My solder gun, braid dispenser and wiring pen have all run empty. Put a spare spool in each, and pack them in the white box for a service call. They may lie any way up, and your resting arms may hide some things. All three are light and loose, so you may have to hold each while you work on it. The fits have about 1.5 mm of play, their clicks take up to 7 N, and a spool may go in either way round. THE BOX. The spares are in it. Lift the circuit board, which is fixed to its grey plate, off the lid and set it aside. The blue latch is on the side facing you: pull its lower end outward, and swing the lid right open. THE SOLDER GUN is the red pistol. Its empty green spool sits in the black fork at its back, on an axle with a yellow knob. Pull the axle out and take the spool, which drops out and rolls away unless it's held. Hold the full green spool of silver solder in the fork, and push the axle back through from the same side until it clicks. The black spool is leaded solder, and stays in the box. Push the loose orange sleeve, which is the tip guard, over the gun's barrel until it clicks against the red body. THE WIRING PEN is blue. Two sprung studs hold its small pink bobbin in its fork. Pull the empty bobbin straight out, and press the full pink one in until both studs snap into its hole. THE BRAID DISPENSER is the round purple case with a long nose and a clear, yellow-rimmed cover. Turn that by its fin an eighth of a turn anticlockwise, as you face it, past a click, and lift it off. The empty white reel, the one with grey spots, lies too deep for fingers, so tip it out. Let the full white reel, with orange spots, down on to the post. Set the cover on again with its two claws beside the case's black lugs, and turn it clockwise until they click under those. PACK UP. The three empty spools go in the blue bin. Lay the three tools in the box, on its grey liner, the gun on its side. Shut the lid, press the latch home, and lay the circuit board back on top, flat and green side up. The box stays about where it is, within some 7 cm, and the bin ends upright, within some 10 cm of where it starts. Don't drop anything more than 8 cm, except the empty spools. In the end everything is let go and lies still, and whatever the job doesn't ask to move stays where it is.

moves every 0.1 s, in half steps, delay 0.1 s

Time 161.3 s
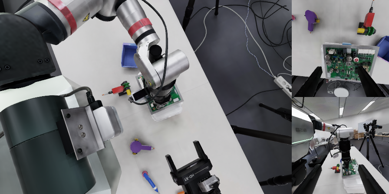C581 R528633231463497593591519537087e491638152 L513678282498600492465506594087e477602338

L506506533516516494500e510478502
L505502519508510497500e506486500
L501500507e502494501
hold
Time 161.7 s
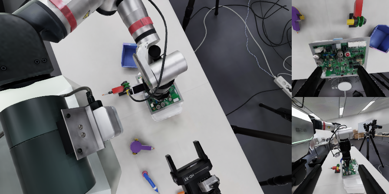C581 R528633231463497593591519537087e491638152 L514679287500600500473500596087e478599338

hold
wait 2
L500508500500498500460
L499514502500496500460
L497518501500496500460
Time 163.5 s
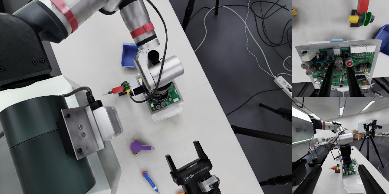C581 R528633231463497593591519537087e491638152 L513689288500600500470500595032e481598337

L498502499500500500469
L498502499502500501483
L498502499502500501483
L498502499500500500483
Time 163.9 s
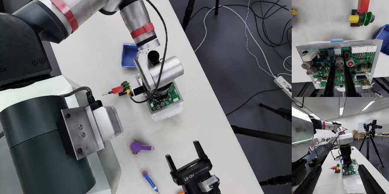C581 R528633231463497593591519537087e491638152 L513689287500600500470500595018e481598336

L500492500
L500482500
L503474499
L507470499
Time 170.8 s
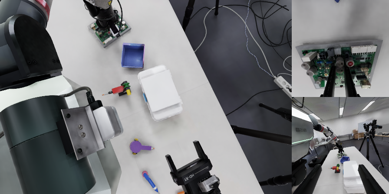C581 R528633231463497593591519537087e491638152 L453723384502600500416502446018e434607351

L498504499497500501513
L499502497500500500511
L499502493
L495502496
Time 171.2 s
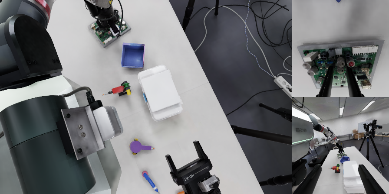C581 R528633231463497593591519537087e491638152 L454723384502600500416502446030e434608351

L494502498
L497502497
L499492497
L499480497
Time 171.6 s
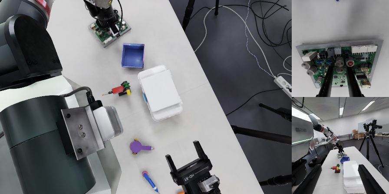C581 R528633231463497593591519537087e491638152 L453723384502600499416501446030e434607351

L500472504
L503472503
L503478503500500500518
L503480503500500500518
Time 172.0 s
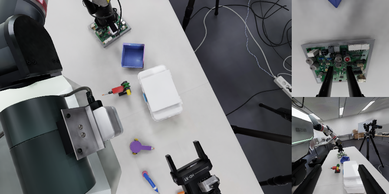C581 R528633231463497593591519537087e491638152 L452718384501600499416501446038e432601353

L502482501501500498510
L502482501
L502488501
L501496503
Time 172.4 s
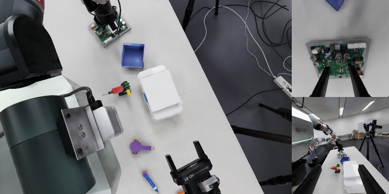C581 R528633231463497593591519537087e491638152 L452715384502600499416501446047e431598354

L504498502
hold
hold
hold
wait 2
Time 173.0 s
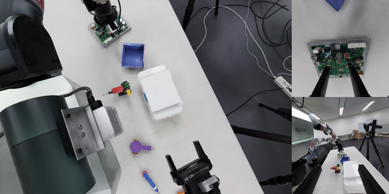C581 R528633231463497593591519537087e490638152 L453715384502600499416501446047e431598355

hold
R498502506497500503500e500500500
R491508520492500509500e499498497
R484514539484502517500e499496493
R471520553478502526500e496494490
R461520562476502531500e496494490
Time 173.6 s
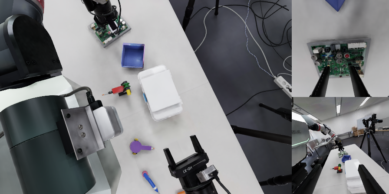C581 R525635238464502593588534533087e490637151 L453715384502600499416501446047e431598355

R450518566474504535500e495492487
R442512565476506536500e493492486
R435504561480506537500e491492485
R434496553487508536500e493492486
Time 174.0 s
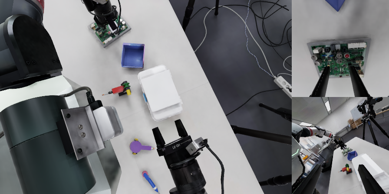C581 R514638252467509594576562521087e489636148 L453715384502600499416501446047e431598355

R436488543490508533500e491492485
R443484532494504530500e494492489
R458484523497504523500e497494492
R475490513498502514500e498496495
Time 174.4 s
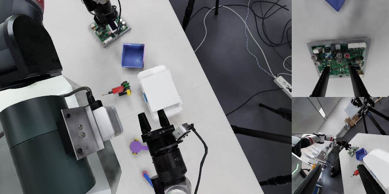C581 R504635259470507595563577514087e488635146 L453715384502600499416501446047e431598355

R488496503e499498497
hold
hold
hold
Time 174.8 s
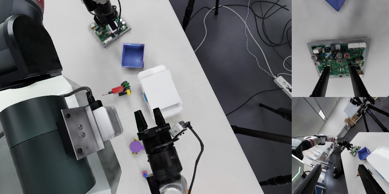C581 R501634260470506595559579514087e488634146 L453715384502600499416501446047e431598355

hold
R501504503499502502500e500500500
R501514513497504507500e503504508
R501528529495506517500e506510516
R499540543494506526500e511516526
R490554554490508533500e514520534
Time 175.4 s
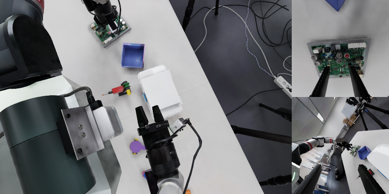C581 R501640265473506596550586508087e489636149 L453715384502600499416501446047e431598355

R480566563487508536500e516522539
R465580568484508537500e518522545
R451592568481506535500e518522549
R434602563477504534500e519522553
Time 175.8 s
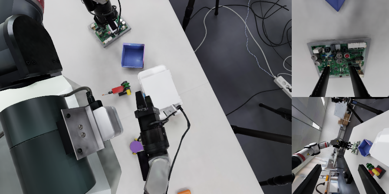C581 R496654277477510597527596497087e492640156 L453715384502600499416501446047e431598355

R422606556475502528500e520518556
R410612544475500524500e522516557
R407612530475498518500e522512557
R409610514476496511500e520510556
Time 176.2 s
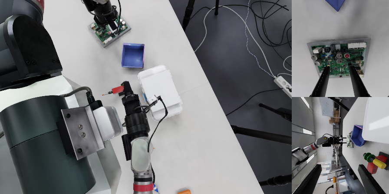C581 R477680288476525594505597476087e496644168 L453715384502600499416501446047e431598355

R418602500477496503500e519506553
R429596489481496499500e518504551
R442586482485494494500e509504545
R451580477487496495500e523498549
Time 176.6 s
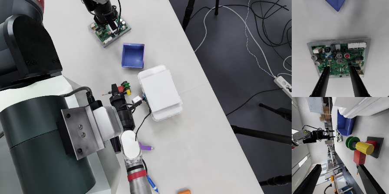C581 R464698287473537589507593464087e496645176 L453715384502600499416501446047e431598355

R459576474490496493500e547492559
R468568473492496492500e564488564
R475556476494496493500e576484567
R484540482495498496500e586482569
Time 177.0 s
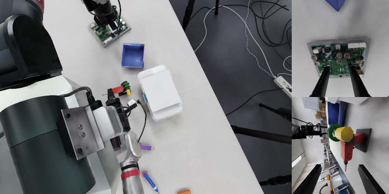C581 R459708283473541587512591460087e491647177 L453715384502600499416501446047e431598355

R491526490e589480566
R496514494e593480563
R501508498e591480562
R503506499e588480559
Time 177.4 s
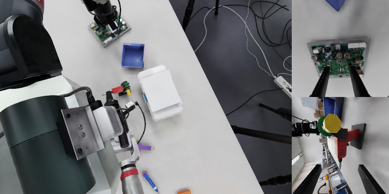C581 R457710282472542586513591460087e493646180 L453715384502600499416501446047e431598355

R505508498e579480555
R510512498e565484547
R513518495494500493500e543488531
R508510497
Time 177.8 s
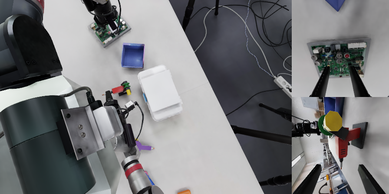C581 R458711282473543586513590459087e500645184 L453715384502600499416501446047e431598355

hold
hold
hold
R499500508502500501460
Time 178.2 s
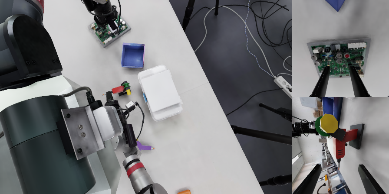C581 R458712282473543586514590459087e501645186 L453715384502600499416501446047e431598355

R495502513500500500460
R492504514501500498460
R493506512500500500472
R491510516500500500484
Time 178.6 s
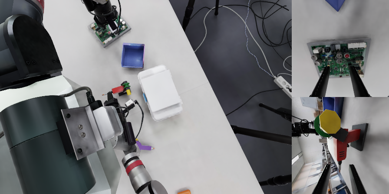C581 R457712284473543586514590460037e500645188 L453715384502600499416501446047e431598355

R493510521500500500495
R496504514
R499506513
R496508514e485504511
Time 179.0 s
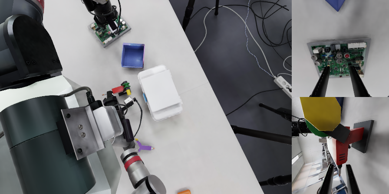C581 R455714288473543586513590459027e498645192 L453715384502600499416501446047e431598355

R496504514e483504508
R496506509
R497506512
R497504507500500500474
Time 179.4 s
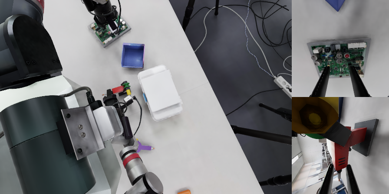C581 R454715290473543586513590459027e497646194 L453715384502600499416501446047e431598355

R501500503500500500474
R501502498500500500488
R501502498500500500488
R501502498498500499488
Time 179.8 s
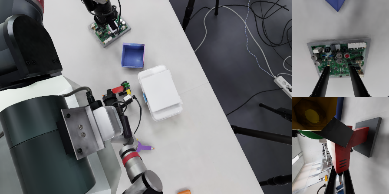C581 R454715291473542586513591460013e496646194 L453715384502600499416501446047e431598355

R503492499
R503482499
R499474502
R497472501
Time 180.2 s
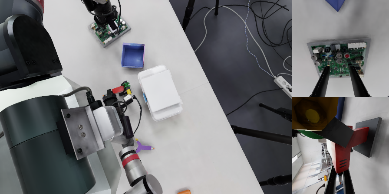C581 R454712290473544586515590459013e496646191 L453715384502600499416501446047e431598355

R499472502
R499472502
R501482503e490502487
R499494502e475506483
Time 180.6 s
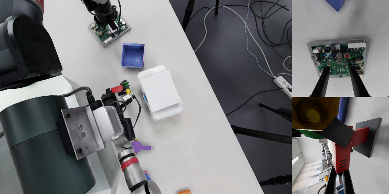C581 R455708290473544586516590459013e495647187 L453715384502600499416501446047e431598355

hold
R501496503
R499496502
R499496502
